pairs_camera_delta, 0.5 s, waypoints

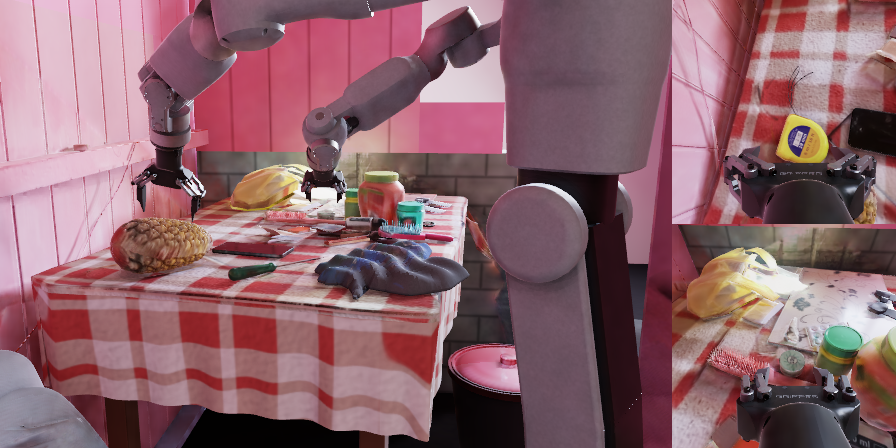R -30 -61 1568, -1 47 88, 100 0 0, 64. L -348 -16 1286, -16 81 57, 98 20 -2, 102. Camera 329, 0 -98 -21

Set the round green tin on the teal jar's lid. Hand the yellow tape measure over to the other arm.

R: position x=+4 y=+28 z=+53 rotation rx=-4.5 ry=+0.1 rz=+0.3 grip=-1 | L: position x=+5 y=+57 z=+21 rotation rx=-5.2 ry=+2.4 rz=+1.5
